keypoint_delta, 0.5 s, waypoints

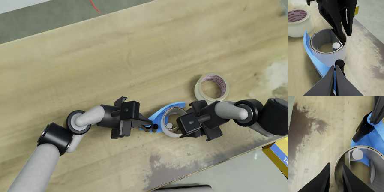R 128 670 123, -59 77 -25, -38 0 92, 16. L 34 662 147, 91 40 -4, -6 2 -100, 2. Camera 726, 3 95 32, 100 -4 0

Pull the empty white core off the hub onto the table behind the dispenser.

R499507498493500514506500484 L496510496499504499498504508
